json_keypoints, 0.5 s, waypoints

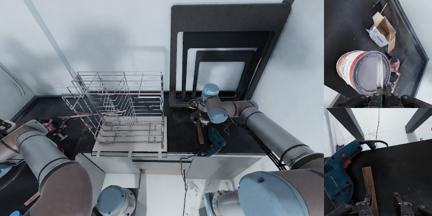R 430 -148 184, 0 0 -100, 17 99 0, 40. L 211 830 339, 45 37 -81, 63 51 58, 3. Camera -78 72 945, 65 3 -76, 3 -100 -2
{"right": {"points": [430.2, -147.3, 303.6, 425.1, -177.4, 183.7, 435.1, -118.3, 183.4]}, "left": {"points": [157.4, 786.4, 437.0, 218.6, 836.2, 345.8, 204.2, 824.5, 332.6]}}

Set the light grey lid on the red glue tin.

{"right": {"points": [430.4, -147.3, 303.8, 425.3, -177.4, 183.9, 435.2, -118.4, 183.6]}, "left": {"points": [131.4, 771.2, 330.0, 219.5, 843.6, 291.6, 213.4, 838.6, 273.2]}}
